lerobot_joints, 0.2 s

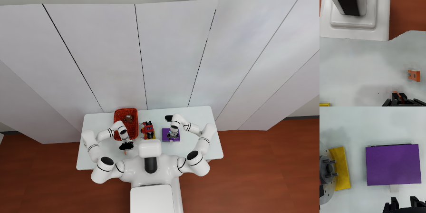R joints 48 90 -122 -107 62 102 73, 271 -163 133, 4 0 -100, -5 -100 0, 29. L joints -46 -85 144 88 -69 -74 117, 252 193 33, -10 -1 -99, -7 100 0, 6. Camera -178 -34 1420, 50 -3 -87, -7 -100 0
{"right_j1.pos": 47.7, "right_j2.pos": 90.0, "right_j3.pos": -121.8, "right_j4.pos": -107.4, "right_j5.pos": 61.9, "right_j6.pos": 101.8, "right_j7.pos": 72.6, "right_grip.pos": 46, "left_j1.pos": -46.2, "left_j2.pos": -85.4, "left_j3.pos": 144.5, "left_j4.pos": 87.9, "left_j5.pos": -69.5, "left_j6.pos": -74.2, "left_j7.pos": 116.7, "left_grip.pos": 10}

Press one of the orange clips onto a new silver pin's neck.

{"right_j1.pos": 47.7, "right_j2.pos": 90.0, "right_j3.pos": -121.8, "right_j4.pos": -107.4, "right_j5.pos": 61.9, "right_j6.pos": 101.8, "right_j7.pos": 72.6, "right_grip.pos": 48, "left_j1.pos": -46.5, "left_j2.pos": -84.6, "left_j3.pos": 143.9, "left_j4.pos": 89.2, "left_j5.pos": -70.2, "left_j6.pos": -75.1, "left_j7.pos": 116.1, "left_grip.pos": 0}
